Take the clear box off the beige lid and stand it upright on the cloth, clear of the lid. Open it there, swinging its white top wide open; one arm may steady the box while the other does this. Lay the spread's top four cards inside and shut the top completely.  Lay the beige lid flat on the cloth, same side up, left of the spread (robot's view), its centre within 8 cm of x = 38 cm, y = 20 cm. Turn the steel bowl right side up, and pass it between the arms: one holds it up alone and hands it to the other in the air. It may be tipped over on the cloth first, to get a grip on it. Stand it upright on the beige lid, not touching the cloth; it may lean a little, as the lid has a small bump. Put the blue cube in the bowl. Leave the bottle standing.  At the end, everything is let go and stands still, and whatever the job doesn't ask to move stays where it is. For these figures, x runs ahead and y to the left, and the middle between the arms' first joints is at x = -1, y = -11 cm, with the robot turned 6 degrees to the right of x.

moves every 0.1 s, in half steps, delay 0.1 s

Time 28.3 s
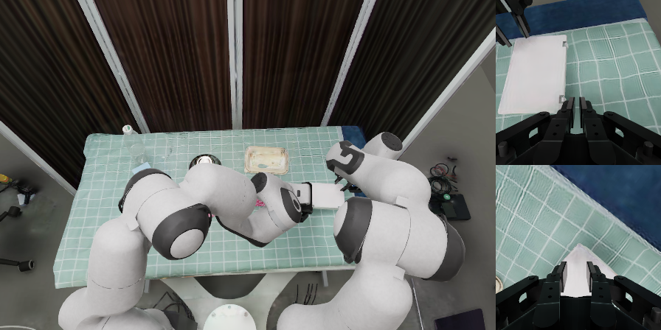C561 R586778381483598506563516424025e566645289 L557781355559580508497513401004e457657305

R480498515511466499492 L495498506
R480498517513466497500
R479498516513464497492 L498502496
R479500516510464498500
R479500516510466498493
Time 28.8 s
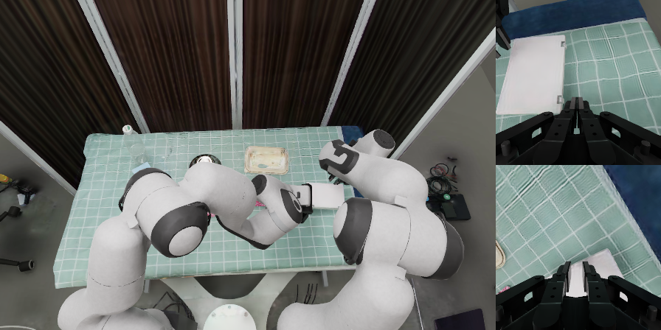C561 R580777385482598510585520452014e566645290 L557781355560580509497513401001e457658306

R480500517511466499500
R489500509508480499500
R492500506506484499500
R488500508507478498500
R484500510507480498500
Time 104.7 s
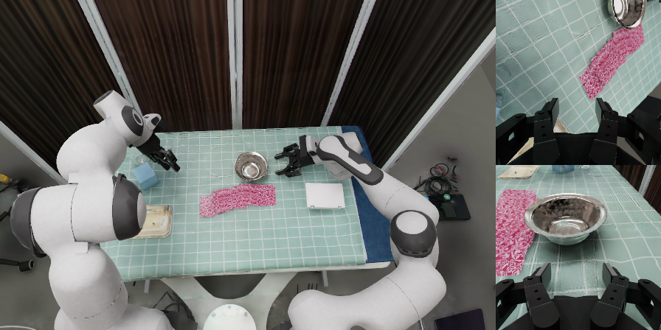C561 R528793408416554498498501600062e607708304 L433759384546586479578449463046e425642297

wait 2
R500490500491510495500
R500480500481520492500
R498472499478526489500
R497474497476526491500
R498480499476526491500
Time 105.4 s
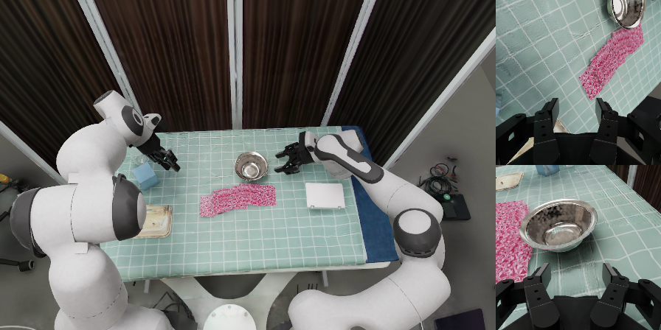C561 R528788409419559503514514598062e607701303 L433759384546586479578449463046e425642297

R498480499476524491500
R498480499476524491500
R496482499476526491500
R497486497476526491500
R497486497476526491500
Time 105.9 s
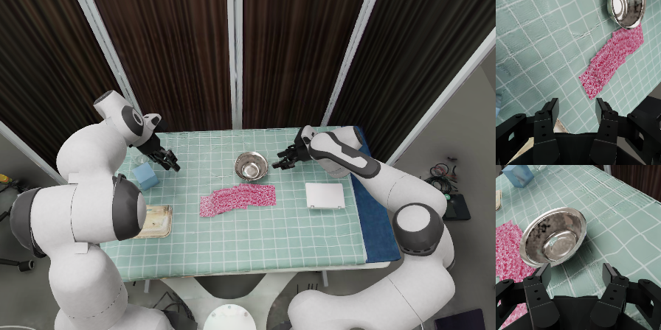C561 R527783408425566507538534586062e604689302 L433759384546586479578449463046e425642297

R497490497476524491500
R497492497478524489500
R497496497475526489500
R497494497476526491500
R497496497478526489494
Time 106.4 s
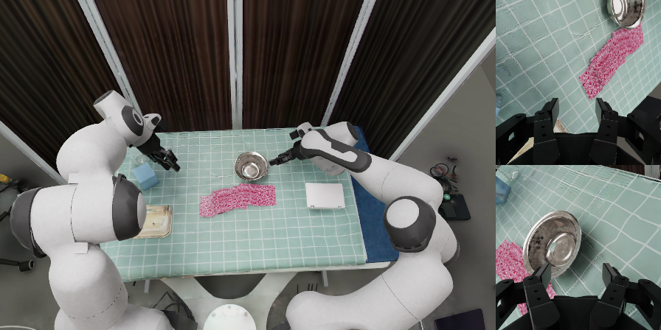C561 R526780407432573508559548565062e597678303 L433759384546586479578449463046e425642297

R498496496478526489494
R497496495478524489494
R495496496476524491500
R497498495476526491500
R495498496476526491500
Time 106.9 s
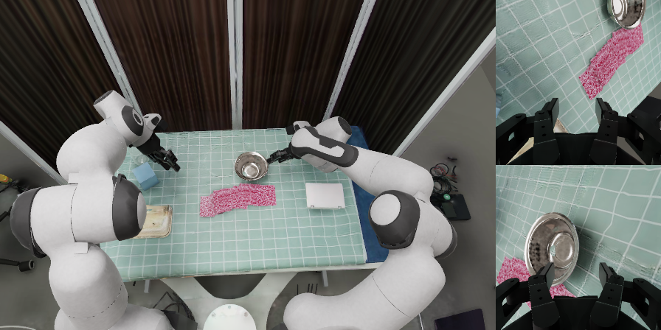C561 R525779406440580506576554538055e588669304 L433759384546586479578449463046e425642297

R495496496476526491500
R497496497476524491500
R498494499476524491495
R497494497476524491495
R497494500488514493500
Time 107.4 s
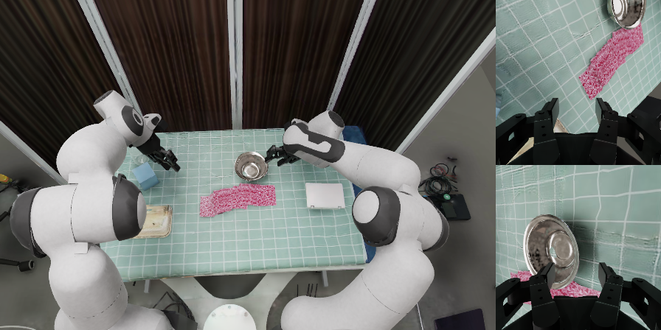C561 R523779404448585500585552506051e580665305 L433759384546586479578449463046e425642297

R500496503
R505498504
R506500502
hold
hold
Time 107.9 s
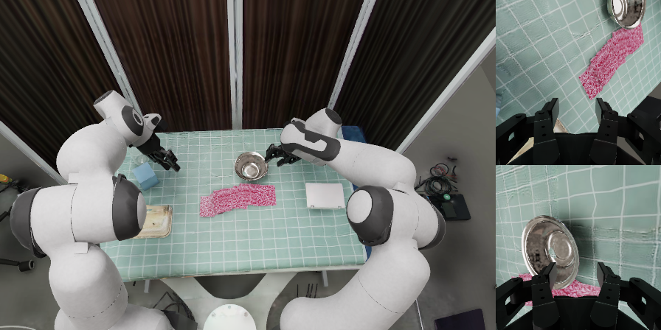C561 R523779404450586499586550501050e577663306 L433759384546586479578449463046e425642297

hold
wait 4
R489514501
R477530502
R471544504
R475546505
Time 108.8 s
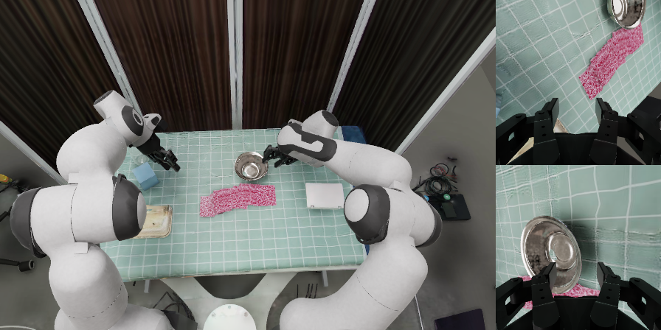C561 R520782404450586499586550502050e576665307 L433759384546586479578449463046e425642297

R483534504
R486526501
R490518502500500500487
R493516502500500500487
R497510503500500500473
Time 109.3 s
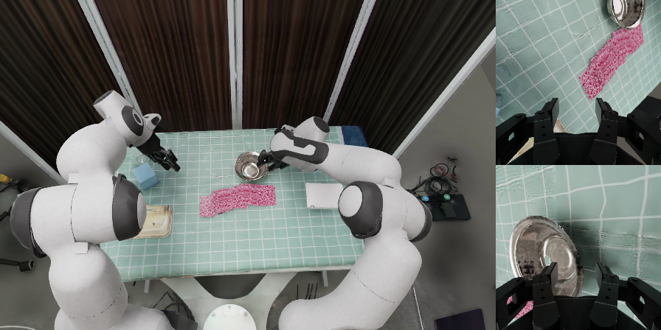C561 R516790404449586499586551502042e575669311 L433759384546586479578449463046e425642297

R497506503500500500483
R497502503500500500468
R499502502500500500476
R499502502500500500482
R499502502500500500490
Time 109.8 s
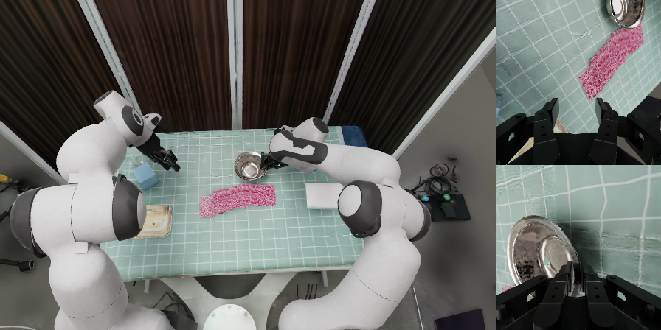C561 R515791404449586499586551502010e575670312 L433759384546586479578449463046e425642297

R500484500500502500491
R499464502500502500491
R492454494500500500491
R482462485
R464478475499504502491
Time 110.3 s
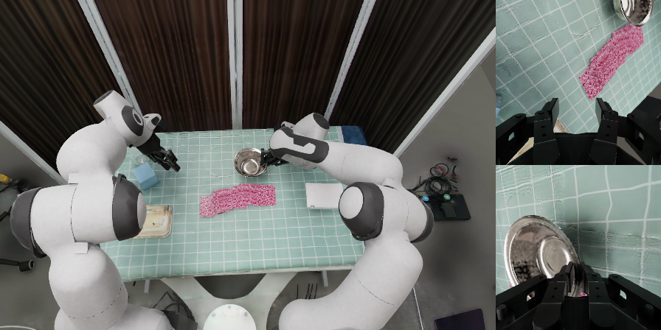C561 R514784404450586499586550502009e574666309 L433759384546586479578449463046e425642297

R450484469499508502491
R444486464500508500491
R444486464500506500491
R447486466502506501491
R449488468502508501491
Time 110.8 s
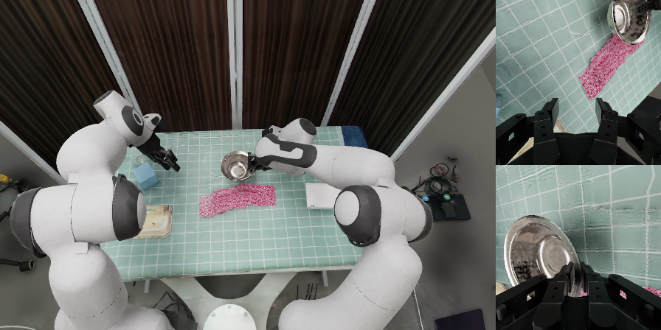C561 R501780397449586502586551497009e570661307 L433759384546586479578449463046e425642297

R449488465500508500491
R446486465500506500491
R446486468500506500491
R449488468500508500491
R449488465501508498491
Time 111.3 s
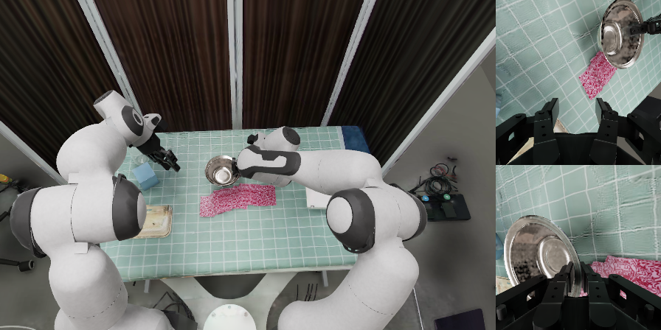C561 R487778388449586505585551491009e564656304 L433759384546586479578449463046e425642297

R447486464501506498491
R447486464500506500491
R449488468500508500491
R473494483
R474494481
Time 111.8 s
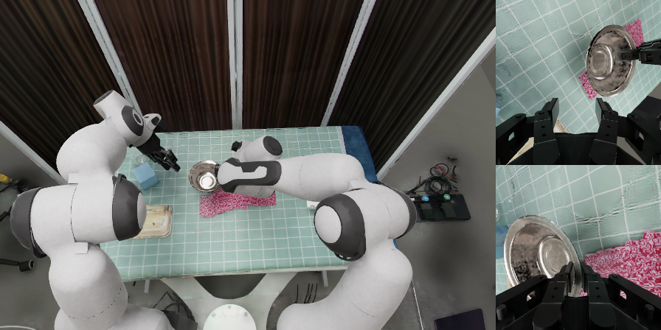C561 R474775380450586508585551487009e557652302 L433759384546586479578449463046e425642297

R474494484500504500491
R467492477
R479494485500504500491
R489496491
R491496492
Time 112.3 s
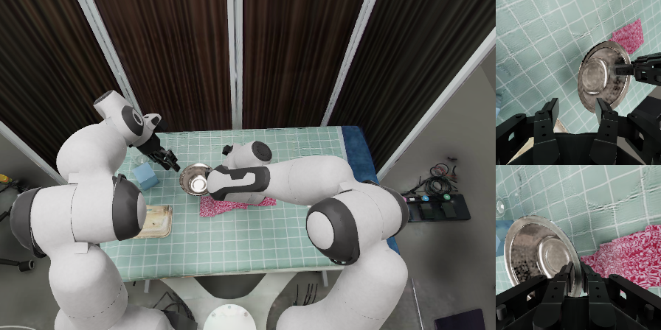C561 R467773376450586510585551484009e553650300 L433759384546586479578449463046e425642297

R482496487500502500491
R483494489
R489496491
R492498491
R489498491500502500491
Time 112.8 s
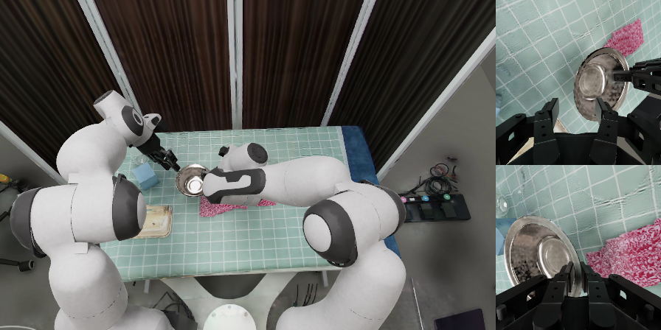C561 R463772374450586510584551483009e551650300 L433759384546586479578449463046e425642297

R491498492
R497498495
hold
hold
hold
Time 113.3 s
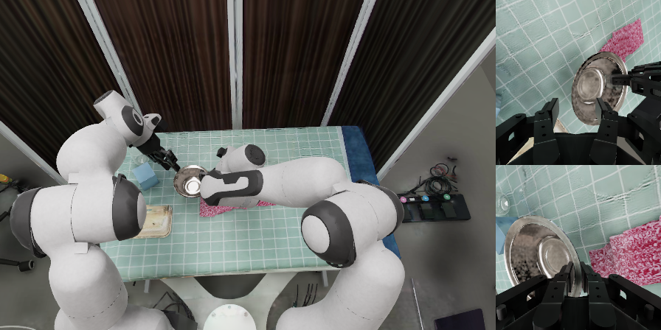C561 R462772373450586511584551483009e550650299 L433759384546586479578449463046e425642297

hold
hold
hold
hold
L506516499
L510530498
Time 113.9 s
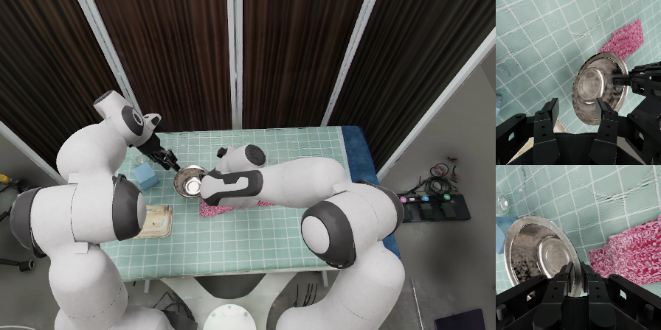C561 R462772373450586511584551483009e550649299 L433759384546586479578449463046e425642297

L517542496
L517536496
L514524496
L511518496
L510518498
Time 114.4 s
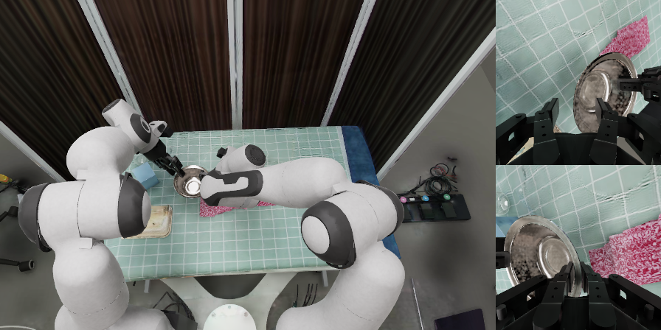C561 R462772373450586511584551483009e550649299 L436767382546586479578449463046e427644299

L510518498
L508516499
L504508501
L504508501498500499490
L506510499498500499490
